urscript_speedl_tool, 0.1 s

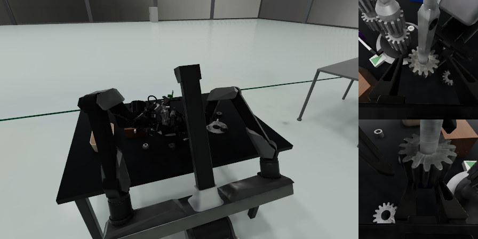R -83 608 849, -95 32 -1, -2 -2 100, 22. L -91 550 840, 59 48 65, 73 4 -68, 65. Camera 680, 0 53 85, 100 0 0

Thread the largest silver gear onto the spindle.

speedl(in_tool([-0.007, 0.008, -0.003, 0.00, 0.00, 0.00]), a=5) # right
rq_move(255) # right
speedl(in_tool([-0.004, 0.015, 0.013, -0.04, -0.01, 0.02]), a=5) # left
rq_move(76) # left
